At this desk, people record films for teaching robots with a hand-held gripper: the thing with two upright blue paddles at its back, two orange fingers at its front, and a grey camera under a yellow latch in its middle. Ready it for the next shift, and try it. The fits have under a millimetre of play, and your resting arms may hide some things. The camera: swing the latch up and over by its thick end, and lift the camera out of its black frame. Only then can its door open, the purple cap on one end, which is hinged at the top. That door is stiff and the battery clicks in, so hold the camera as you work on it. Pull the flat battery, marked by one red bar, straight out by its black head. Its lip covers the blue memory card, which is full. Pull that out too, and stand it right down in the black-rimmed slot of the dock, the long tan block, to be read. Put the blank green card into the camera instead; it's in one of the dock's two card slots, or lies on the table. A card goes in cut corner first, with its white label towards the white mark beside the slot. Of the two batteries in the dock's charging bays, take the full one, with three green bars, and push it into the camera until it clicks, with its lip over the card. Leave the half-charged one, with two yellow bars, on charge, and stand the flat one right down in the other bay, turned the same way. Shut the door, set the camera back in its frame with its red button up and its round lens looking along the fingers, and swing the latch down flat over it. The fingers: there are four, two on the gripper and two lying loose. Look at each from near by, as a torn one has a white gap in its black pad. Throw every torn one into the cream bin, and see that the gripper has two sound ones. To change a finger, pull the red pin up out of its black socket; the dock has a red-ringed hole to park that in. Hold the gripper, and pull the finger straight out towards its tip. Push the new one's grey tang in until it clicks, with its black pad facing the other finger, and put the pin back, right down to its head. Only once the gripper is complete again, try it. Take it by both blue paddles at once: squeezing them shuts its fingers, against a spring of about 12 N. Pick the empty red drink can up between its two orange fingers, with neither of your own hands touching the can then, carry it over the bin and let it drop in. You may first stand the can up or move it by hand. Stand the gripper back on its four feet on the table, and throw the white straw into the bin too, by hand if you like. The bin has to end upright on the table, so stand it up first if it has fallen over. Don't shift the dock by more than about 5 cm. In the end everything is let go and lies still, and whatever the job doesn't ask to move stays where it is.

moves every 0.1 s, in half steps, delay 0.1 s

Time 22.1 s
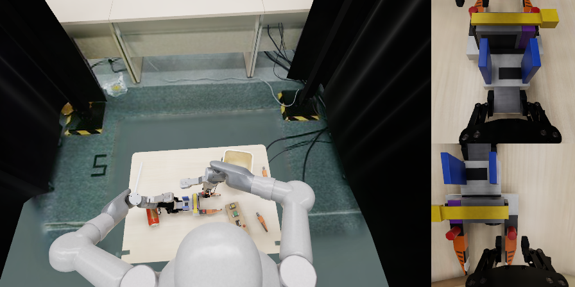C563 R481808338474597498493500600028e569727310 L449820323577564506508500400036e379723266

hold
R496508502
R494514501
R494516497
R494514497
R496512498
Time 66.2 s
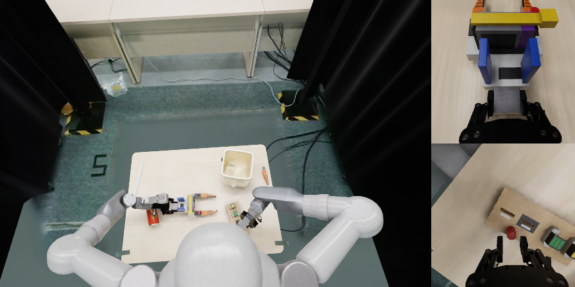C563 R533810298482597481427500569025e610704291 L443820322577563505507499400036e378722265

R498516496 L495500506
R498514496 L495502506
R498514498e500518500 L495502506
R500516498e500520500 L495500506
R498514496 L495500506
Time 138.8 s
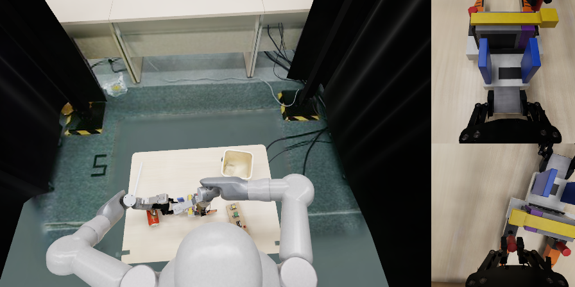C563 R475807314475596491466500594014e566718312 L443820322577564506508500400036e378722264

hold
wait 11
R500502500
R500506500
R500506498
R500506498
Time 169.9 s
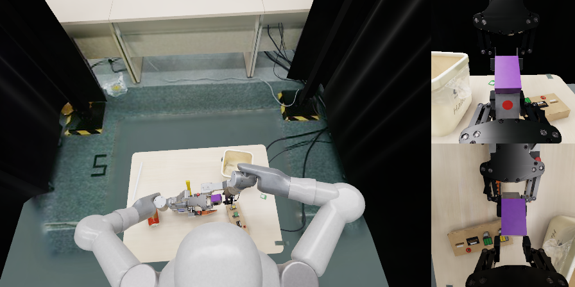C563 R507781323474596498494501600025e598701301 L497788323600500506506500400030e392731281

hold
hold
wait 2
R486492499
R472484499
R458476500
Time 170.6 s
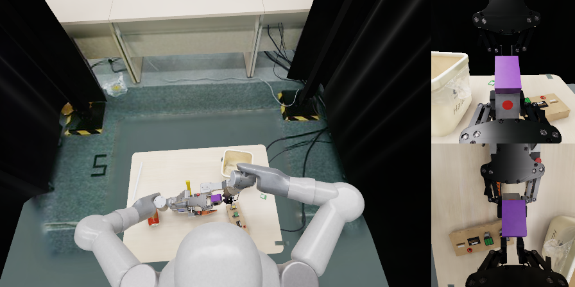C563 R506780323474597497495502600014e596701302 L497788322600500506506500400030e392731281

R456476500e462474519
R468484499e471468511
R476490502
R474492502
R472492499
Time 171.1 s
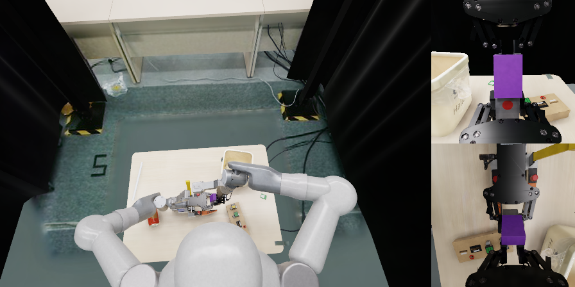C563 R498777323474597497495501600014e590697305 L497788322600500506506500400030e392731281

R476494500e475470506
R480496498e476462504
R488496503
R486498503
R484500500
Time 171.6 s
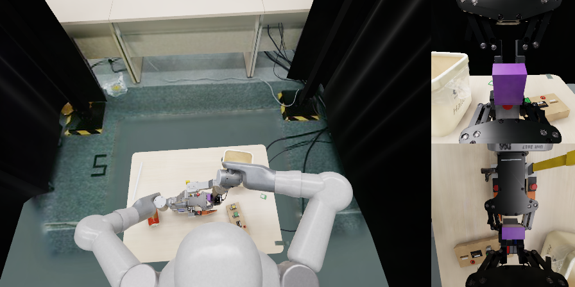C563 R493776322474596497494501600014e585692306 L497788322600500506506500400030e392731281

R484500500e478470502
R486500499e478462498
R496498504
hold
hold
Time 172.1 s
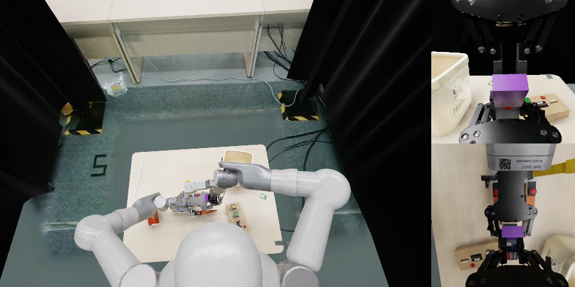C563 R491776322474596497494501600014e581687306 L497788322600500506506500400030e392731281

hold
R512484501502496500500
R526468502502492500500
R524472506504480500500
R512486505506468503500e501462484
R508494503506464503500e495468487
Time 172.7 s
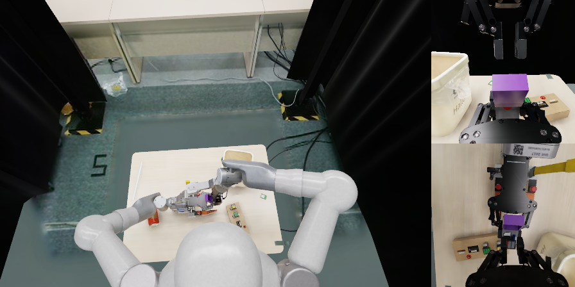C563 R494771322473596496483500598014e583683304 L497788322600500506506500400030e392731281

R508494505508466501500
R506494503508466501500
R506494501506464503500
R506496503506464503500
R506496503506466501500
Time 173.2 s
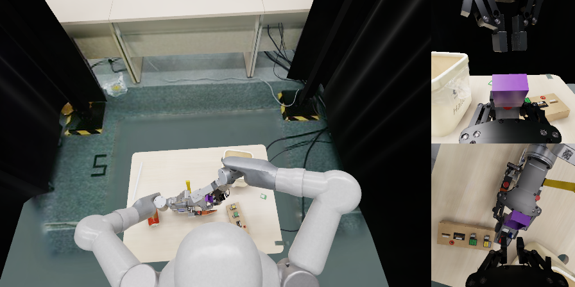C563 R495770322473596492451493587014e583678302 L497788322600500506506500400030e392731281

R506496503506466501519
R504496502506466503519
R506498503506466503513
R508498501506464503500
R508498501506464505500
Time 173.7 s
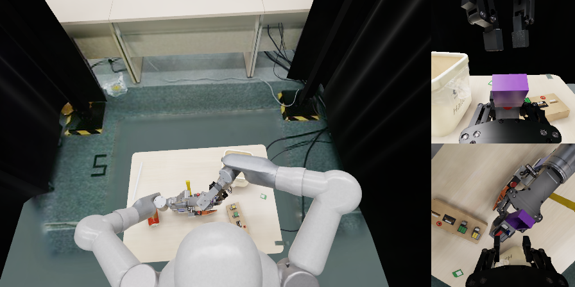C563 R496769322474596489426488566033e582677302 L497788322600500506506500400030e392731281

R508498503506466505500
R508500503506468505500
R508502501506466505500
R510502501504466504500
R510502503504466504500
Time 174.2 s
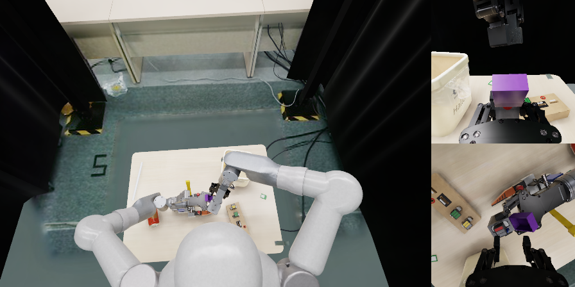C563 R498769323474596486409481537033e583678302 L497788322600500506506500400030e392731281

R508504503506466505500
R508506501505466507500
R510516501503466506500
R512524501503470506500
R508518501502482504500
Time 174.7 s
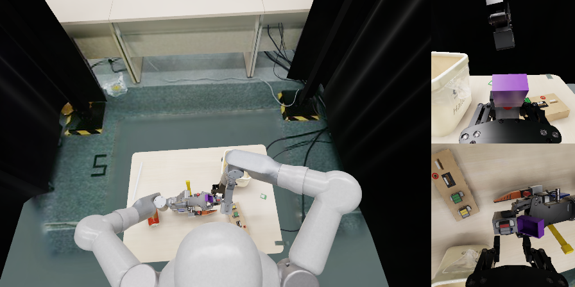C563 R501771323475595482403476505033e584680303 L497788322600500506506500400030e392731281

R504516498500492502500
R500518498500494502500
R500520496
R500518498500498500500
R500516498500496500500
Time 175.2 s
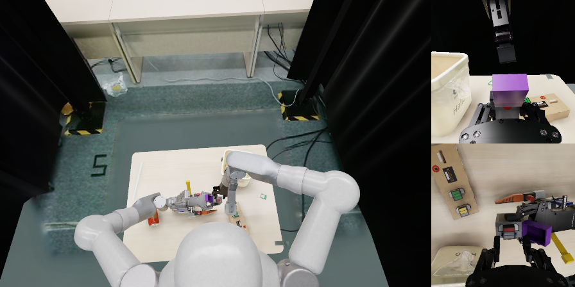C563 R501775323475595481404474497033e584683304 L497788322600500506506500400030e392731281

R500514496
R500514496500498500500
R500512498
R500508496
R500504498
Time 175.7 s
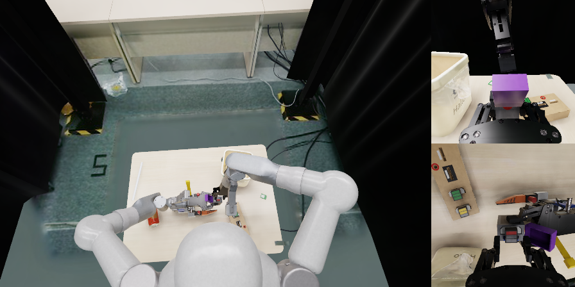C563 R501778323475595481404474495033e584684304 L497788322600500506506500400030e392731281

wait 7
R496510498502498500500
R492518497
R492518495
R496512498
R498510500
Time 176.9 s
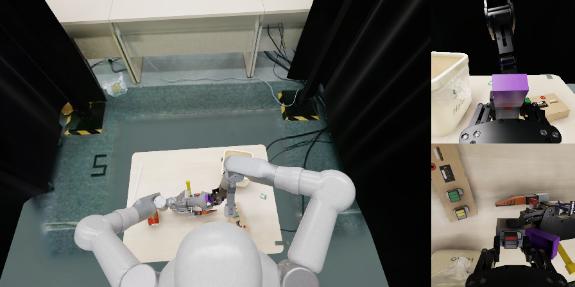C563 R500781322475595481404474494033e583686305 L497788322600500506506500400030e392731281

R498512498
R498514498
R496512498
R496510498
R500504500
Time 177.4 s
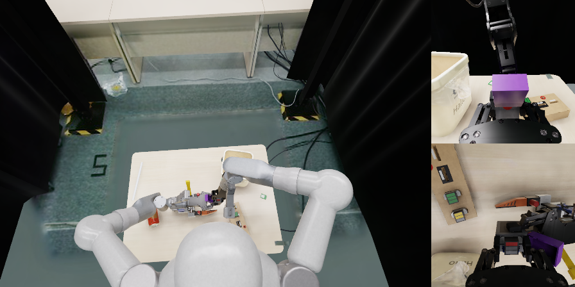C563 R499784321475595481404474494033e582687306 L497788322600500506506500400030e392731281

hold
hold
hold
R500500500500500500467
R500500500500500500467
R500500500500500500479
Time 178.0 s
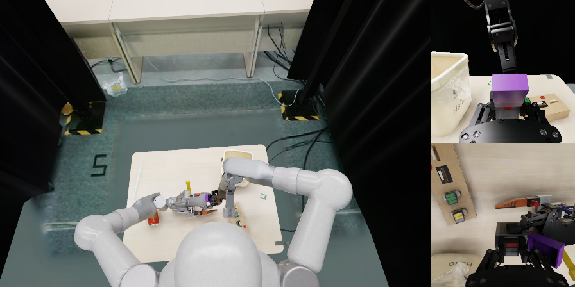C563 R499784321475595481404474494020e582687306 L497788322600500506506500400030e392731281

R500500500500500500481
R500500500500500500481
R500500500500500500481
R502494500
R504488500
R508472501
R512458503
R514446503
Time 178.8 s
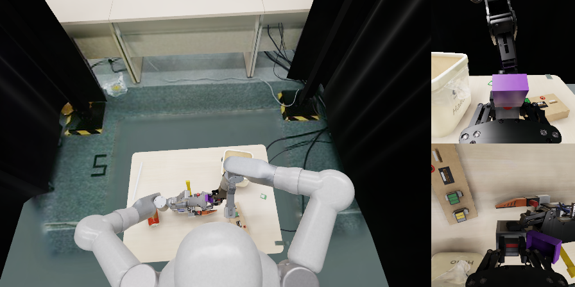C563 R500781321475595481404474494020e583686305 L497788322600500506506500400030e392731281

R516440503
R539468508505494494490
R561498512505490488490
R553508509503492490490
R545522508503492492490
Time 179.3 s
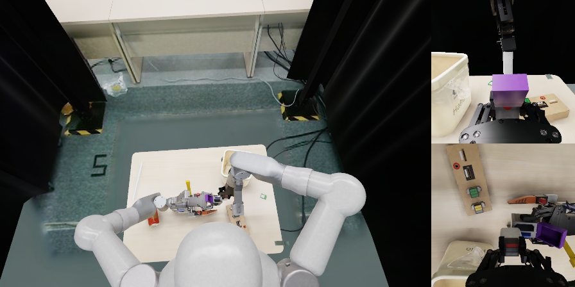C563 R509774323481596481403479489020e588682301 L497788322600500506506500400030e392731281

R549540509501490490490
R552548505499492488490
R548550506501494490490
R546554504501492490490
R544556502499492490490
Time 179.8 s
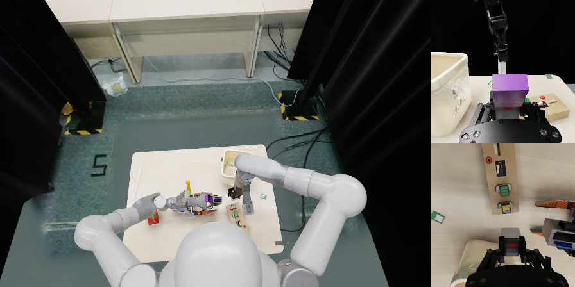C563 R522784325492598483403488481020e590685302 L497788322600500506506500400030e392731281

R542558504499492492490
R540560504499494492490
R538560502499496492490
R534560501499494492490e507544507
R528556501499494494490e508546505
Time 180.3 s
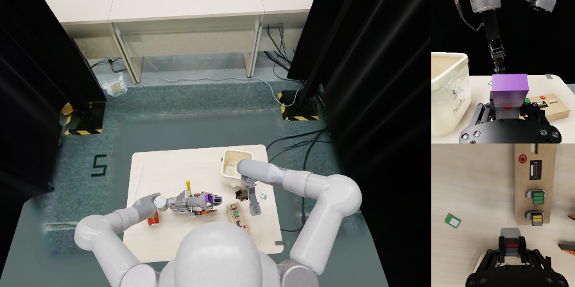C563 R533799327501599483403497474020e590693304 L497788322600500506506500400030e392731281

R520548498
R516536500500498498490
R510520499
R502518498
R500522500
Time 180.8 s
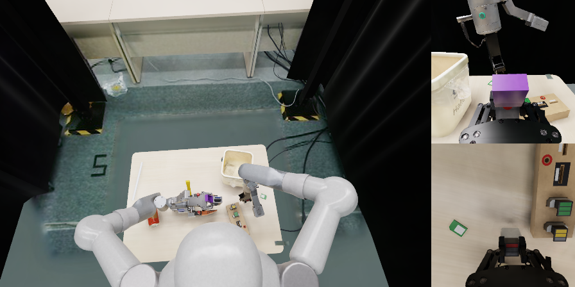C563 R537809327505599483404500471020e591700305 L497788322600500506506500400030e392731281

R500522500
R500518498
R500514498
R500512500
R500510500
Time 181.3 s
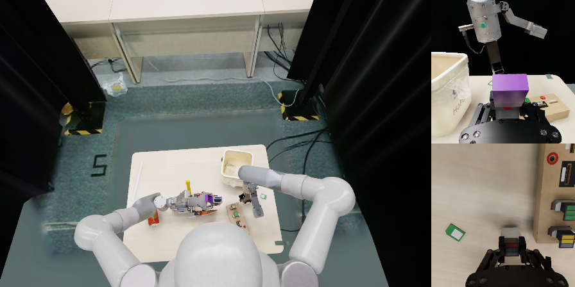C563 R537813327504599483404500472020e591703305 L497788322600500506506500400030e392731281

R500508500
R500508500
R498510500e500516500
R498506500500500500521e500514500
R498502500498500500521
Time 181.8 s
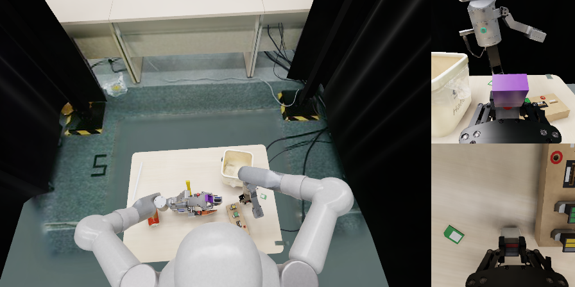C563 R537815327505598483404500471021e590705305 L497788322600500506506500400030e392731281

R500500502500500500518
hold
hold
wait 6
R500474500
R498446500
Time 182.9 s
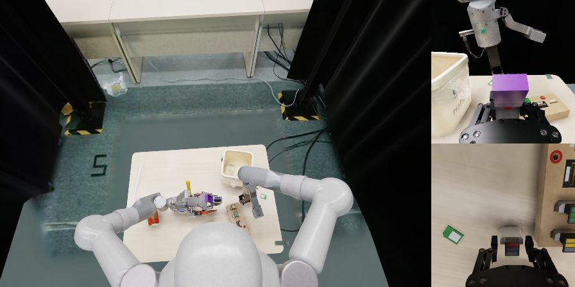C563 R537815327505598483404500471040e591704305 L497788322600500506506500400030e392731281

R475418506499506508500
R455402506500514516500
R441400509502516518492
R435404508500516520493
R425410507500514520495
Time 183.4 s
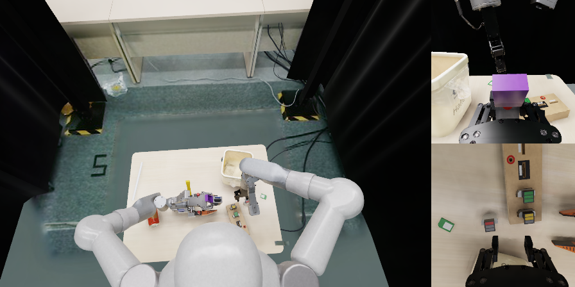C563 R527794326492598481402488481036e593695302 L497788322600500506506500400030e392731281

R421414507500514518500
R429436503499510512500
R443460503499506506500
R455474504502504504500
R464478503
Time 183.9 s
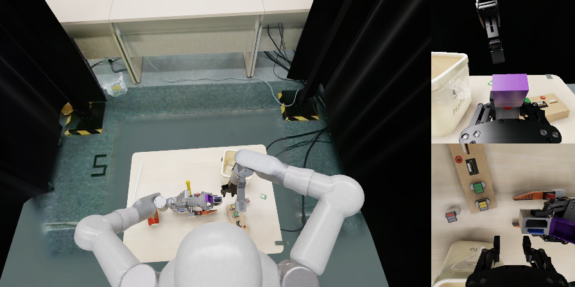C563 R510779326478596481403476492033e590689303 L497788322600500506506500400030e392731281

R472480501500502504500
R484488502
R486498503
R482504500e484492504
R482506496
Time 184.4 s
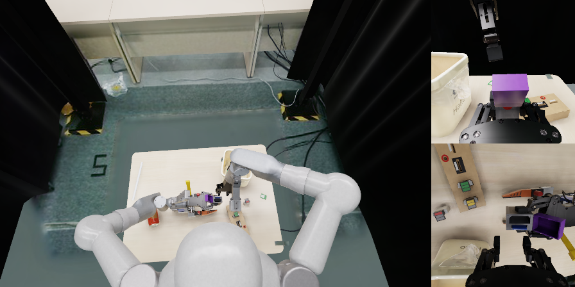C563 R505776326476595481404474493033e587688304 L497788322600500506506500400030e392731281

R490506499
R490504499
R488506499500502500500
R488508499
R492506499
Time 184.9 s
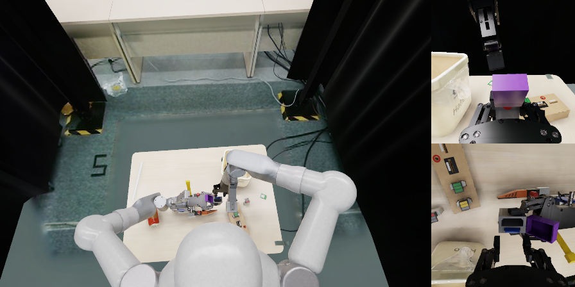C563 R501777326476595481404474494033e585687305 L497788322600500506506500400030e392731281

R496502500
hold
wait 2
R496510498
R494518497
R494522495
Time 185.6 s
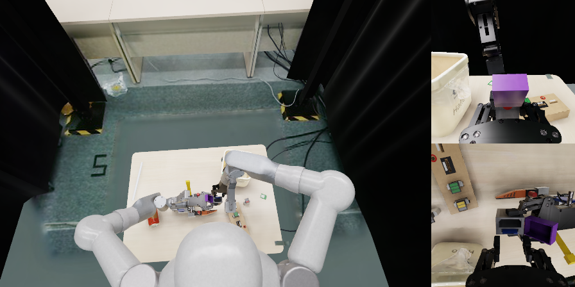C563 R500779326475595482404474494033e584688306 L497788322600500506506500400030e392731281

R498516496
R498514496
R498514496
R498514496
R498514496
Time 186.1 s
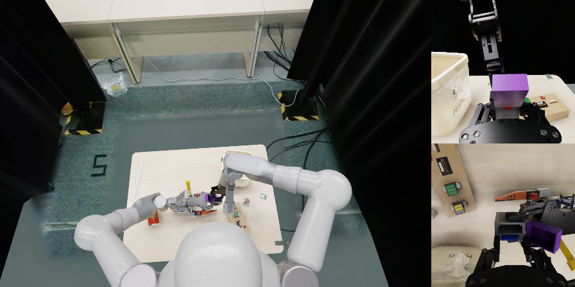C563 R499782325475595482404474494033e583690307 L497788322600500506506500400030e392731281

R498512496
R500508498
R502504498
hold
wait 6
R500500500498500500467
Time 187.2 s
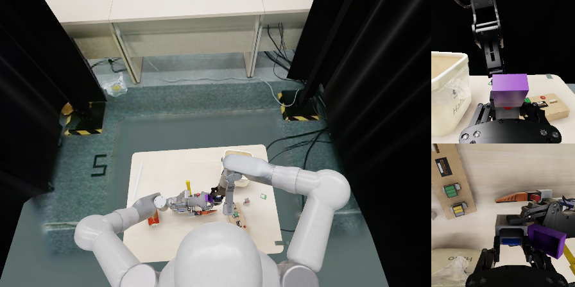C563 R499784325476595482404474494033e582690307 L497788322600500506506500400030e392731281

R500500500498500500467
R500500502500500500479
R500500500500500500478
R500500500500500500478
R504484502
R508470501
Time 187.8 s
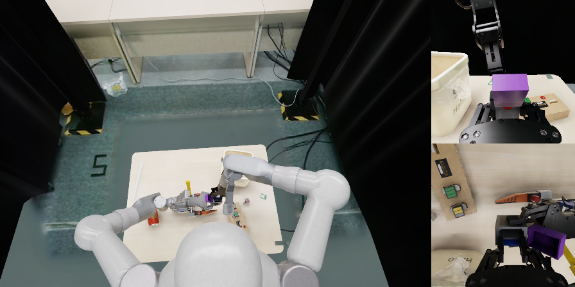C563 R499784325475595481404474494022e582690307 L497788322600500506506500400030e392731281

R514446503
R518430504
R518436502500516496490
R514446499499532494490
R517470492497536492490
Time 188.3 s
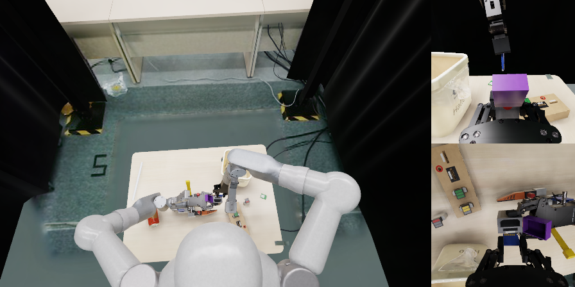C563 R503771324476595481403476503023e586684303 L497788322600500506506500400030e392731281

R519492488497536490490
R524514478497536490490e512476483
R527526474497536492490e516482481
R533536471497538492490
R533542465497538494490
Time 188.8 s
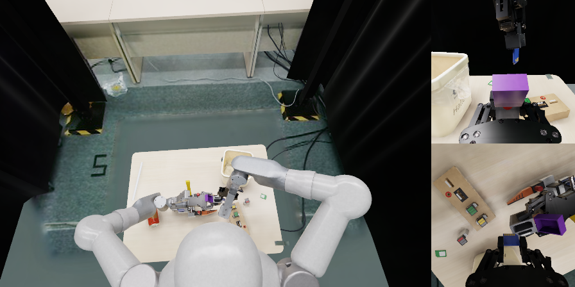C563 R508774319478596486408484537023e590679299 L497788322600500506506500400030e392731281

R534546463495538493490
R534546463495538493490
R532550461495538491490
R532550459495538491490
R532550461495536493490e531542495
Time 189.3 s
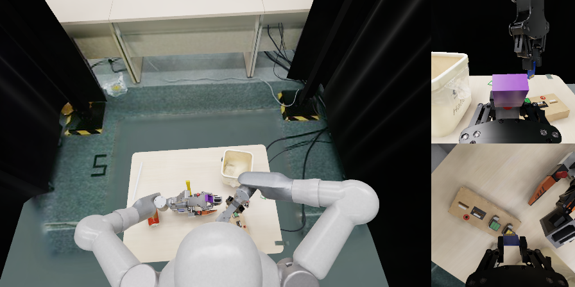C563 R516786310480597491426491567023e596683297 L497788322600500506506500400030e392731281

R532548461495536493490e533550495
R523548464494538495490
R519546470494538495490
R512528481494522497490
R507526487496520498490
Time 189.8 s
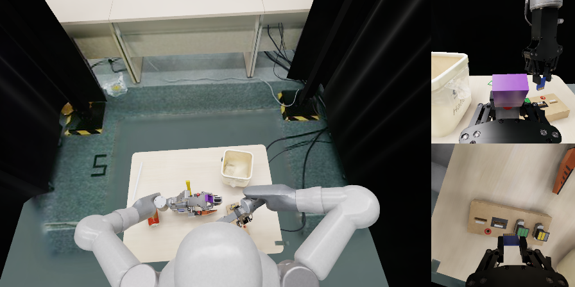C563 R523798302482598493452497587023e602693296 L497788322600500506506500400030e392731281

R507532493498526496490
R507530489496522496490
R503524492498514500490e508536499
R500520498498508500490e508530499
R500518498498506500490
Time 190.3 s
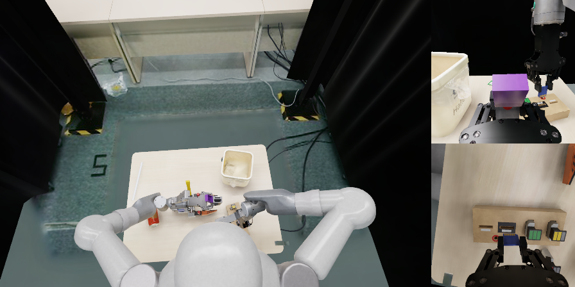C563 R524805300484599494467500594023e603700296 L497788322600500506506500400030e392731281

R500514500
R500512500500504500490
R500512502
R500512502500504500490
R500510502
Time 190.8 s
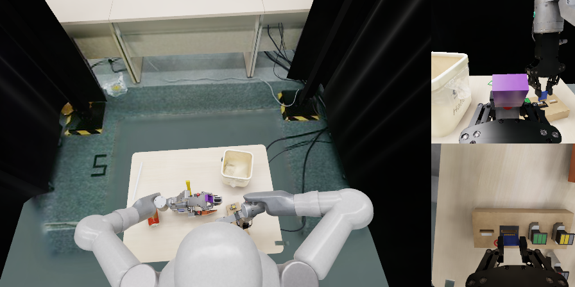C563 R525808300484599495470500595022e604704297 L497788322600500506506500400030e392731281

R500504500
hold
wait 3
R502504502500502498490
R502510500
R502512496502500498490
